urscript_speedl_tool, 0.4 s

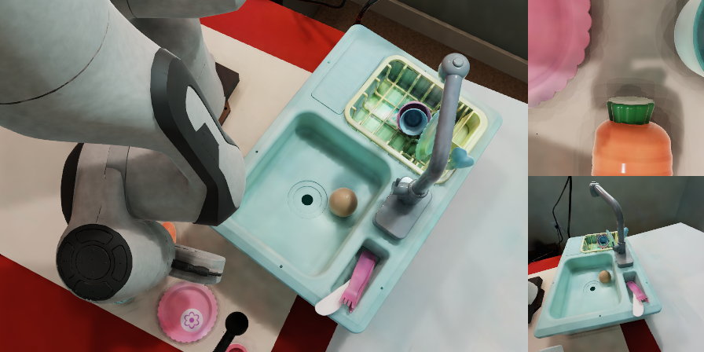R -152 752 112, 1 98 19, -97 -4 25, 55. Camera 828, 0 96 28, 100 0 0

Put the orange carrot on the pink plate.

speedl(in_tool([0.003, 0.003, 0.037, 0.00, 0.02, 0.01]), a=5)
rq_move(77)
